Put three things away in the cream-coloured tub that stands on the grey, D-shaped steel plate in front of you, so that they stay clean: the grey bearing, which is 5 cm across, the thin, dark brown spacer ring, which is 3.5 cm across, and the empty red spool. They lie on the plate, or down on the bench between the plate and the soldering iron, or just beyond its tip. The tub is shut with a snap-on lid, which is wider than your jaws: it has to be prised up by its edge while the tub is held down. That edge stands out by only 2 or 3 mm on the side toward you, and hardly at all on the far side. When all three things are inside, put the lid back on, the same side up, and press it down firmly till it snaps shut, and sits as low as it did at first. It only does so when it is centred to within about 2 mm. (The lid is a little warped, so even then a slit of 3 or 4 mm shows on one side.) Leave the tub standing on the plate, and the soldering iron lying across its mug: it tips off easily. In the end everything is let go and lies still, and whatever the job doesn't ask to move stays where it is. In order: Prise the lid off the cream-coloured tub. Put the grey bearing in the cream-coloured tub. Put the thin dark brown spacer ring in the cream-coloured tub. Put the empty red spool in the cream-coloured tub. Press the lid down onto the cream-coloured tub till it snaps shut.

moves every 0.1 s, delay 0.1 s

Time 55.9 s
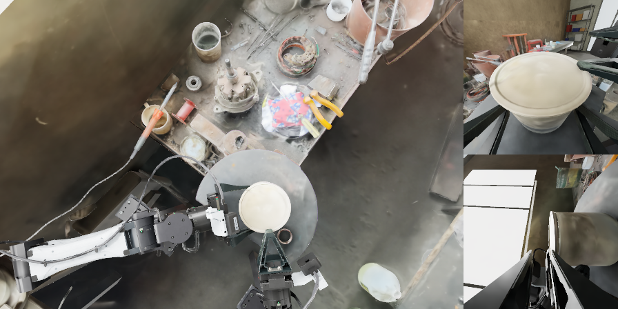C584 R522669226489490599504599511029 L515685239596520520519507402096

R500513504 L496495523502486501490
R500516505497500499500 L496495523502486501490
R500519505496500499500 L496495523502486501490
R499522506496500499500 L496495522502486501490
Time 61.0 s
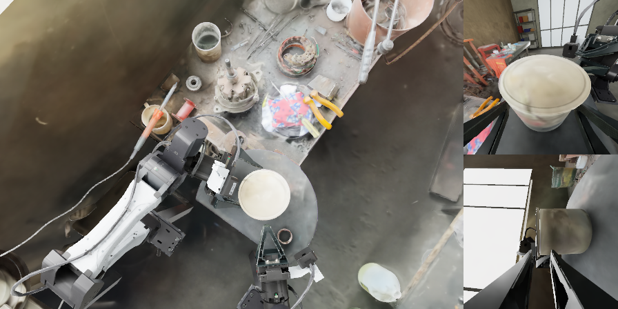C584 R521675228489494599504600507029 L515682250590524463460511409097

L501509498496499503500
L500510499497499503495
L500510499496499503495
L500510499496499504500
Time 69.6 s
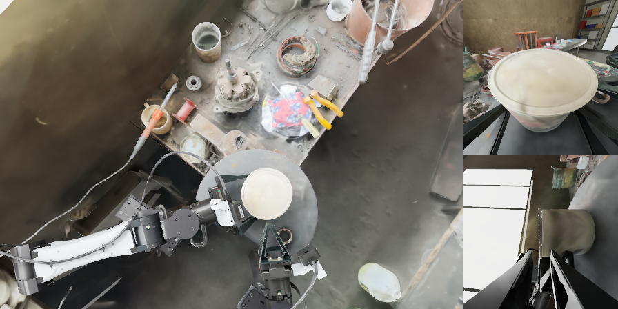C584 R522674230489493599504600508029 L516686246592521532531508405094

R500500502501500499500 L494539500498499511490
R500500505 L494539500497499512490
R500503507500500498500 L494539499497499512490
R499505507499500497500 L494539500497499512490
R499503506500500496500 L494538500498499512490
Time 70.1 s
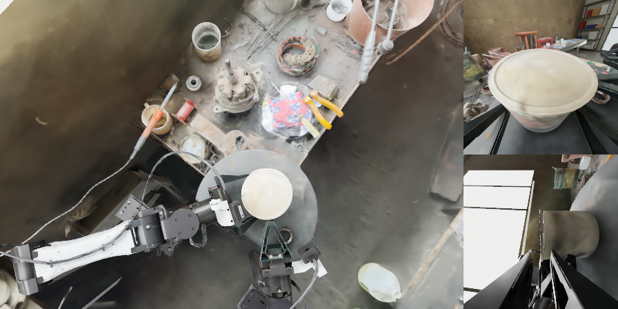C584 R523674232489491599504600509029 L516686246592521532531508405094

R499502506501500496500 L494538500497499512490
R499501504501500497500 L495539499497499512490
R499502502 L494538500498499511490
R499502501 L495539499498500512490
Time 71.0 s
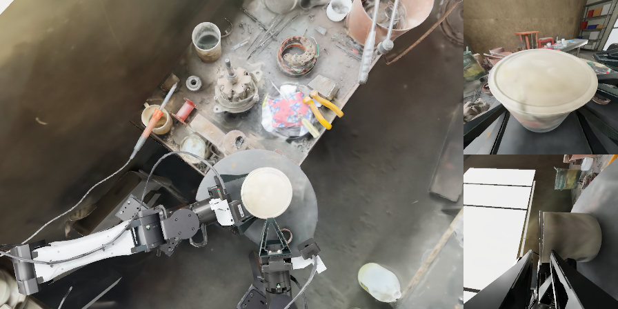C584 R523674234489490599507599510029 L516686247592521533532508406094

R499502500499499499491 L495539498498501512490
R499502500499499500491 L495539498498501512490
R499501500500499500486 L495539498498501512490
R499500500500499500491 L495539498498500512490
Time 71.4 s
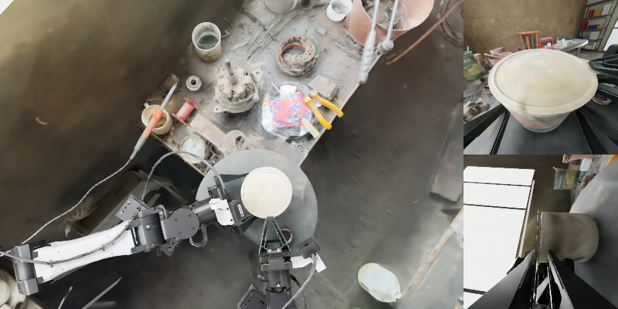C584 R523675234489492599508599509018 L516686247592521534533508406094

R500499500500500500491 L495539498498500512490
R500499500500500500494 L495539498498501512490
R500501500500500500492 L495539497498501512490
R500503500 L495539497498501512490
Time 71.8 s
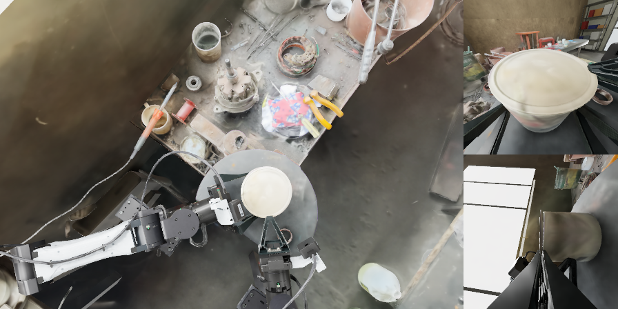C584 R522674234489491599508599510004 L516686247592521534533508406094

R500503500 L495539497498501512490
R500503500 L495539497498501512490
R500503500 L495539497498501512490
R500503500 L495539497498501512490
R500503500 L495539497498501512490
R500503500 L495539497498501512490
R500503499 L495539497498501512490
R500502499 L495539497498501512490
R501503500 L495539497498501512490
R501504500 L495539497498501512490
R500503500 L495539497498501512490
R500503500 L495539497498501512490
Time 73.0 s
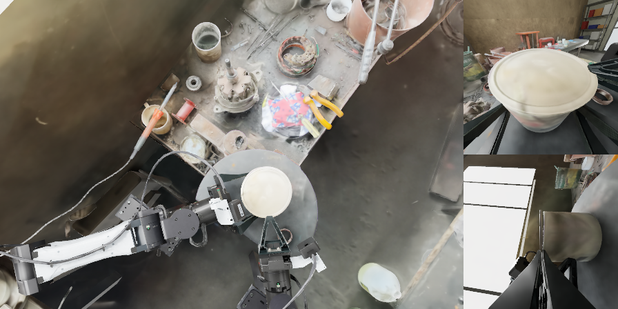C584 R522674234489491599507599510003 L516686247592521534533508406094

R500499499 L495539497498501512490
R499495497 L495539497498501512490
R499492498 L495539497498501512490
R500487497 L495539498498501512490
R499483497 L495539497498501512490
R499481497 L495539498498501512490
R498477497 L495539498498500512490
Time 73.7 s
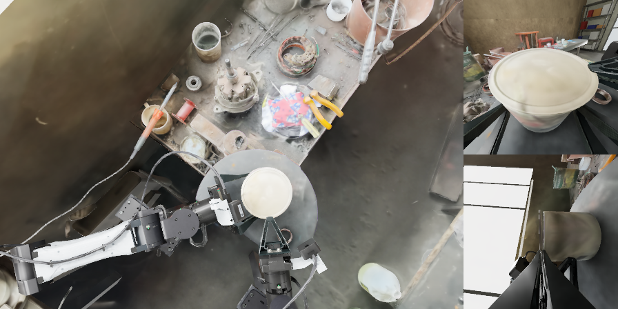C584 R522674233489494599507599507003 L516686247592521533532508406094

R498473497 L495539498498500512490
R498470496503500500498 L495539498498500512490
R498467495504500500498 L495539498498500512490
R498464495506500500498 L495539498498500512490
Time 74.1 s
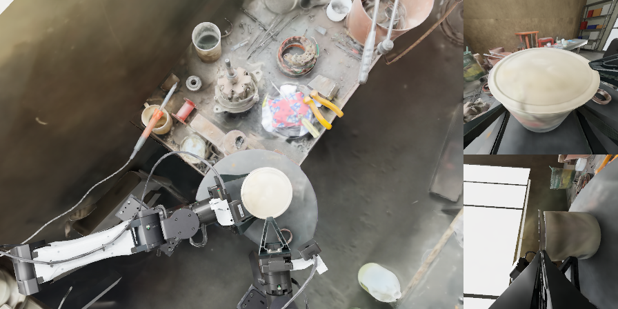C584 R522673233489498599508600503003 L516686247592521533532508406094

R498461494507500500498 L495539499498500512490
R498461494508500500498 L495539499498500512490
R498462494508500501498 L495539498498500512490
R498463494509499501498 L495539498498500512490
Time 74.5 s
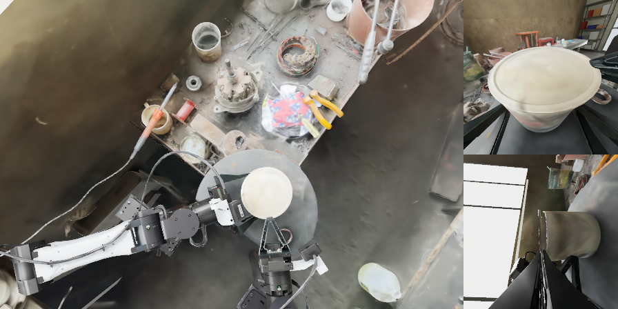C584 R522673233489501599508600500003 L516686247592521533532508406094

R498463494509499501498 L495539498498500512490
R499464494509499501498 L495539499498500512490
R499469495508500501498 L495539499498500512490
R499482497505500501498 L495539498498500512490
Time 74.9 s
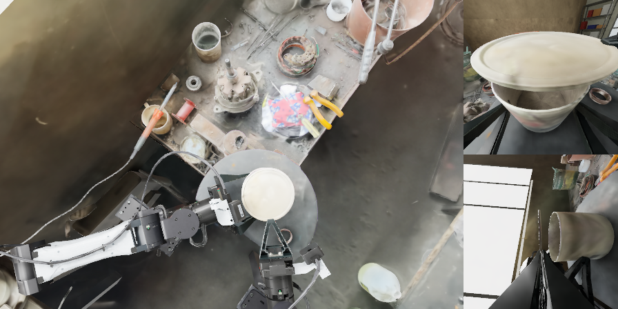C584 R522666233489495599508599506003 L516686247592521533532508406094

R499492499 L495539498498500512490
R500495500 L495539498498500512490
R501496500 L495538499498500512490
R501497500 L495539499498500512490
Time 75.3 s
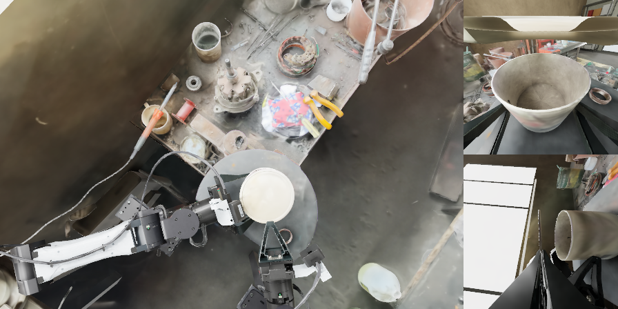C584 R521664232488493599508599508003 L516686247592521533532508406094

L495539498498500512490
L495539498498500512490
L495539498498500512490
L495539498498500512490
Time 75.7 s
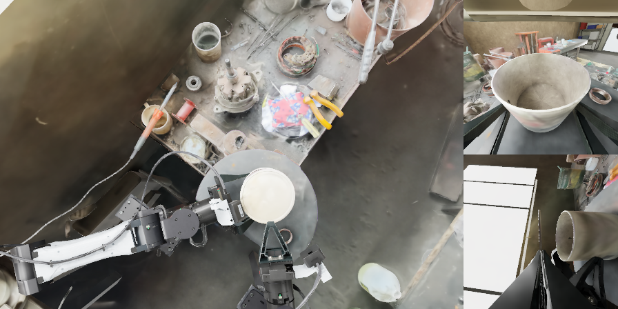C584 R522663232489492599508599509003 L516686247592521533532508406094

L495539499498500512490
L495539499498500512490
R515502499499505500498 L496527498499500508490
R531504499499510500498 L497514498500501505490
R528504499500510500498 L497515499499501505490
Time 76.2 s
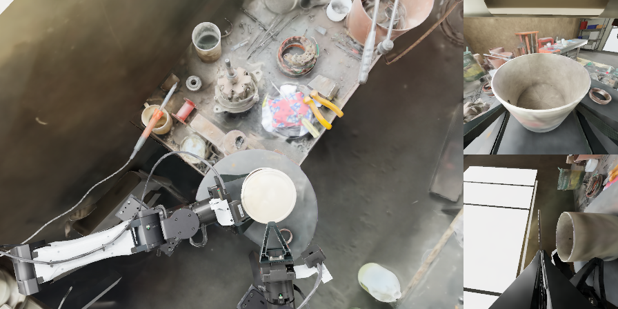C584 R524663232492491599508599509003 L516686247592521533532508406094

R530509499499510500498 L498503499500501502490
R535513499498512500498 L499491499501501498490
R530514499497510500498 L499491499
R530517499497510500498 L499493499501500499514
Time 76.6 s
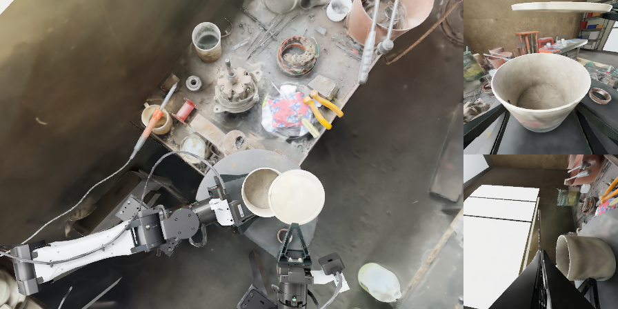C584 R535661231506489599509599510003 L516686247592521533532508406094

R535520499496511501498 L499493500501500499505
R527521500496509501498 L499493500
R527523499495509501498 L488481495
R532524497495510501498 L477473491
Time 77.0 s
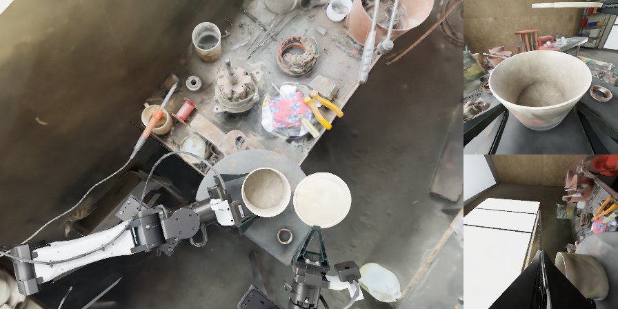C584 R545660230518488598511599510003 L515688247591525533531509406097

R528523498495509501498 L480469493501500495500
R528523496495509501498 L480459497501499491500
R532523494496511502498 L476465499499497493500
R540524489496514502498 L473471506494491494500
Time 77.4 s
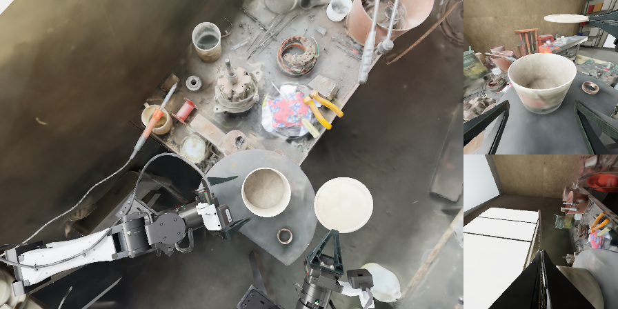C584 R555660227531487594513599510003 L508683245591525533532509406097

R542525487495515502498 L472469513491484491500
R542524485495515502498 L473472521488479490500
R540523483495515503498 L472476525486477490500
R526523489495509503498 L479479520489482491500
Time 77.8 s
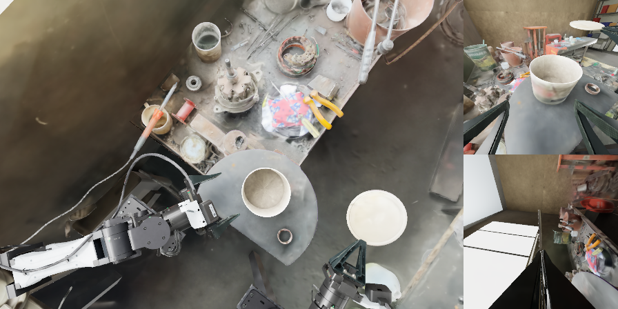C584 R569661222549486586514599508003 L500678248586527543544502410097

R526523488495509503498 L480481521489482490500
R531523485495511503498 L479483522488481491500
R525523489496509503498 L483485518491484492500
R526522488496509503498 L486485520490484491500
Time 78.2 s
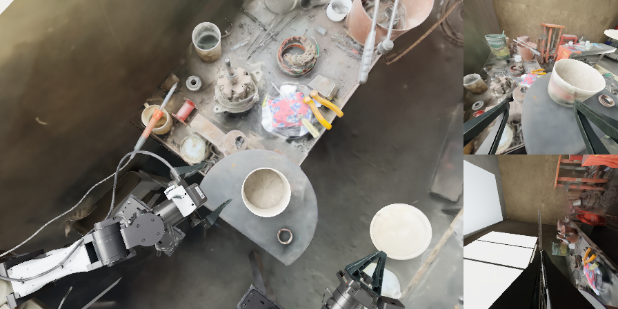C584 R579661216560486579515599505003 L493676255578529555560491420097

R531522484496511503498 L485490524488481492500
R526523487496509504498 L488492519490485493500
R513522495496504504498 L490492521490484492494
R504520500496500504498 L488493525488482492494
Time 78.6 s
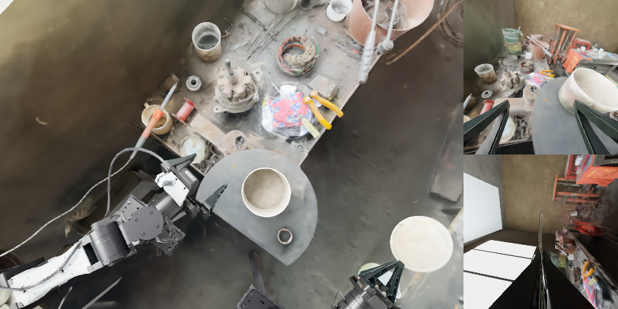C584 R587662212569487571515599503003 L490675261570532564571482432096

R503520500496500503498 L488495531486478492493
R503519500497500503498 L489497532486477492500
R503519500497500503498 L489497533486477491494
R502516501497499503498 L488497533486476491495
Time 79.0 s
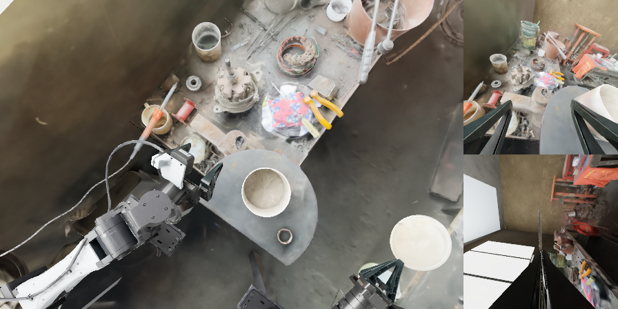C584 R588665212569489571514599501003 L487677271556541572583472452087

R500510501 L488496533487476491494
R499505501 L489496533487476490500
R499505501 L489496533488476490494
R500504500 L489496533488476490495
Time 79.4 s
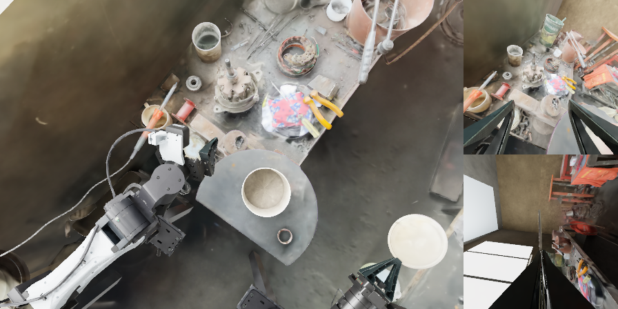C584 R588667212569491572513599500003 L484679282539552576591464478080

R500503500 L490497533489476491494
L490497533489475491500
L490500533489475491494
L490497533490474491495
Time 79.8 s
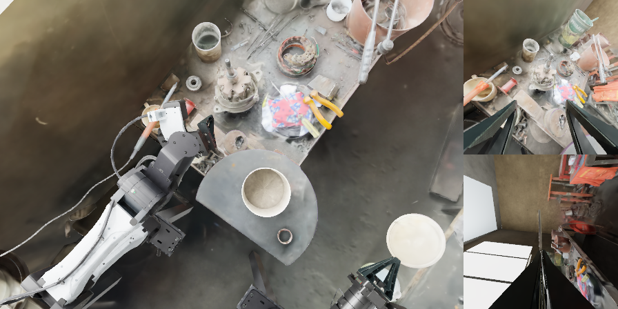C584 R588668212569492572512599499003 L481683292523564574592461505072

L491499533491474491495
L491501533491474492500
L491503533491474492500
L492503534491474492500
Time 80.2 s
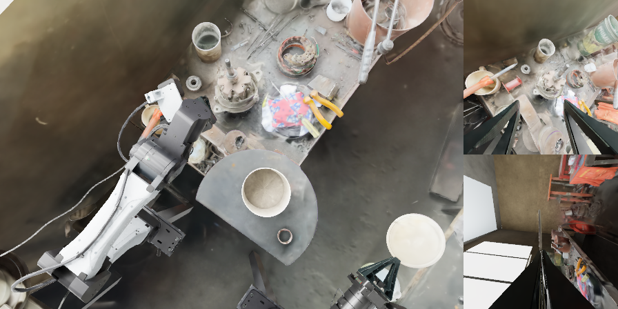C584 R588668212569492572512599499003 L479687302508574567586462533066

L493505534491473492500
L493507534491473493500
L494509533492473493500
L495510534492474493500
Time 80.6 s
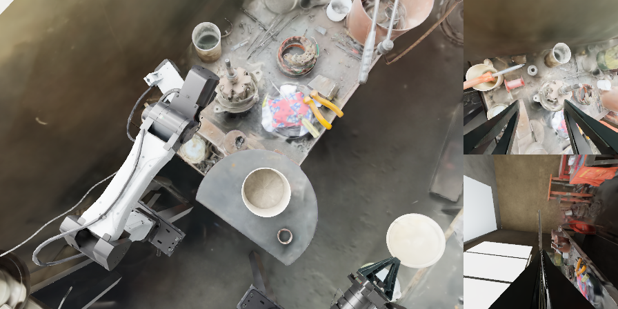C584 R588668212569492572512599499003 L477692312494584555574467558066

L495511533492474493500
L496513533492474493500
L498516531491474493500
L499519531491474493500
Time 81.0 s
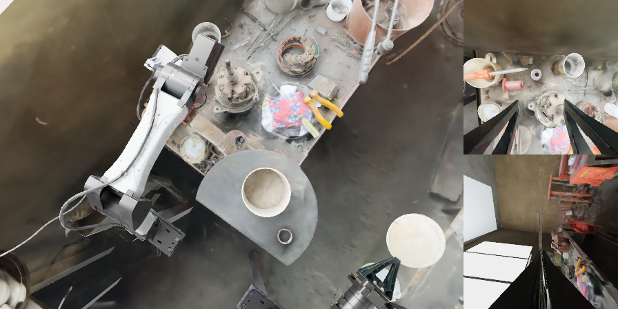C584 R588668212569492572512599499003 L475697322484590540557475579066

L499525529491476495500
L499528525491479496500
L500521517494485497500
L501518511496490498500
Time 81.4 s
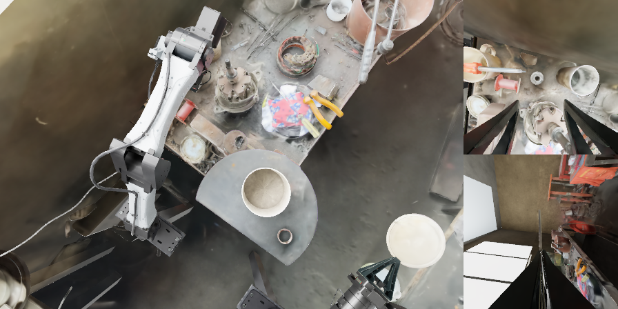C584 R588668212569492572512599499003 L474706331479595523538486591066

L501515507497494499500
L500516505497496499500
L499518504496496500500
L498516503496497500500
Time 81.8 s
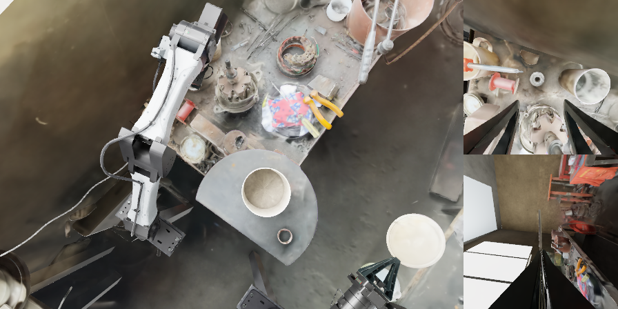C584 R588668212569492572512599499003 L474711333478596518535491593066

L499513503497497500500
L499511502498497500500
L499509503498497501500
L499510502498497501500
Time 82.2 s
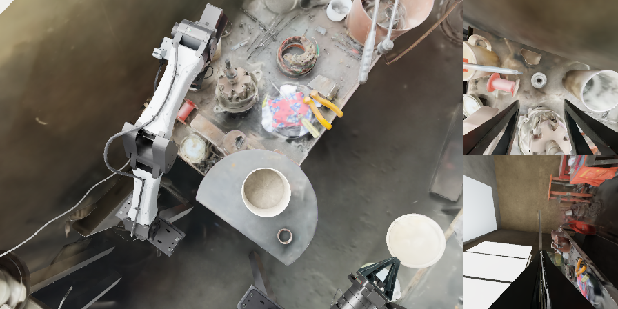C584 R588668212569492572512599499003 L474715333477596514534495594066

L499511503498497501500
L499508502
L499505502
L499502502
